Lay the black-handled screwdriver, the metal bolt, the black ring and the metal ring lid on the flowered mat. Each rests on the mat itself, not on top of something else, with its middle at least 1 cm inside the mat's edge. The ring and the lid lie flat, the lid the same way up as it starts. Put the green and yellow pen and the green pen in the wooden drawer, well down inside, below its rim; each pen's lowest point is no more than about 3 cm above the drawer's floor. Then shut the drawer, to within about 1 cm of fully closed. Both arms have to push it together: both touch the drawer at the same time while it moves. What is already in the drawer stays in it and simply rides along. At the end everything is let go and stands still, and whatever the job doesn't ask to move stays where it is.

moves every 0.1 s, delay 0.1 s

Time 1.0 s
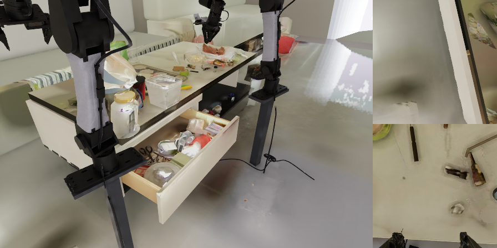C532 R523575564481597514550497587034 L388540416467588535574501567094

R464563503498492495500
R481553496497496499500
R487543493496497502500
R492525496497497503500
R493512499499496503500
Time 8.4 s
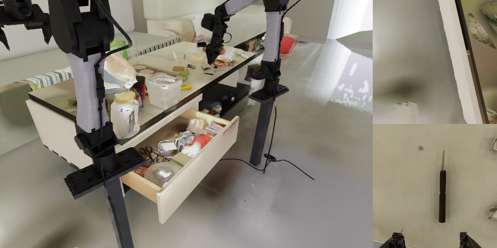C532 R530598554482598509539499592033 L388540416467588535574501567094

R502499503
R502497503
R502497503
R502497503
R502497503
R502497503
R502497503
R501497502
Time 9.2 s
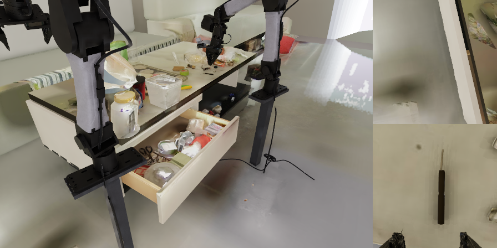C532 R531599555482598508539500592033 L388540416467588535574501567094

R500497501
R500497500
R500497500
R500497500
R500497500
R500497500
R500497500
R500497500
R500498500
R498506502
R495515504
R494527506
R493536506
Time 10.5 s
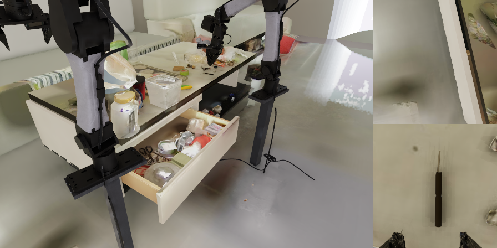C532 R530601555481598509539499592033 L388540416467588535574501567094

R495537505
R496532504
R495521504
R495516504
R496512503
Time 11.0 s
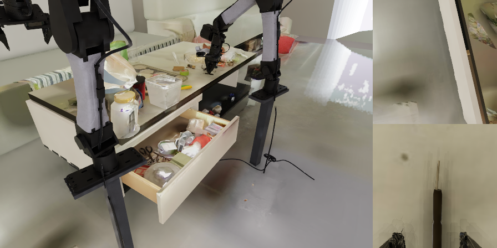C532 R530610556482598508539499592033 L388540416467588535574501567094

R498510501
R499509500
R500509499
R501509499
R501509499
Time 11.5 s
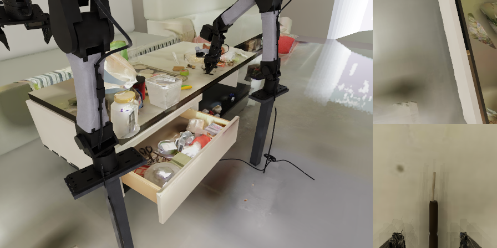C532 R529611557480598510539499592033 L388540416467588535574501567094

R501509498
R501509498
R501509499
R501509498
R501509499
R501509499
R501509499
R501509498
R501508499
R501507499
R501505499
R501505499
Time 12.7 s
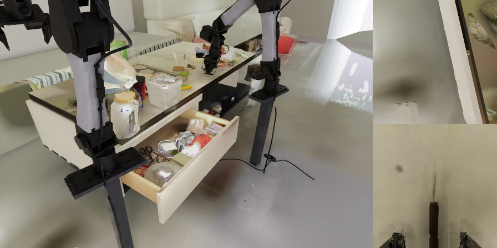C532 R529612557481598509539499592033 L388540416467588535574501567094

R501505499
R501505499
R501505499
R501505499
R500503499
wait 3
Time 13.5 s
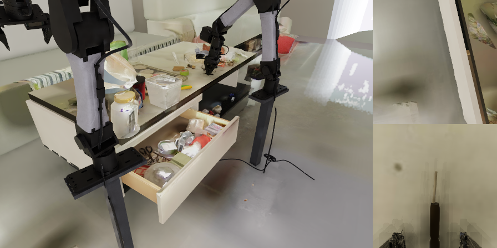C532 R529613557482598508539499592033 L388540416467588535574501567094

R500500500500500500467
R500500500500500500467
R500500500500500500488
hold
hold
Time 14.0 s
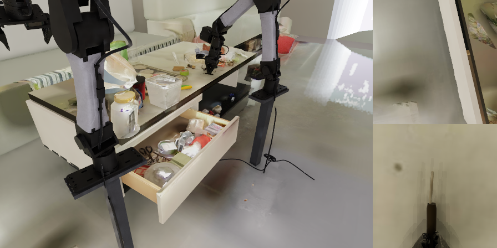C532 R529613557482598508539499592005 L388540416467588535574501567094

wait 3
R499476500501500501496
R499451500502500502496
R499434500502500502496
R499420501504500503496
R501439498503500502496
R507465494
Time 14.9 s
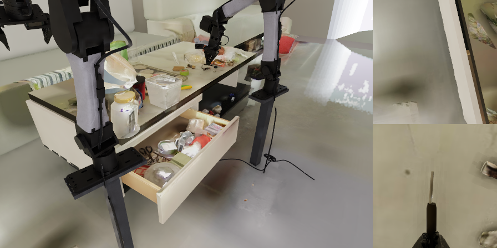C532 R527596559477597512539498592005 L388540416467588535574501567094

R509497493497500496496
R506512496497500496496
R503511498498500497496
R503510498498500497496
R502503500
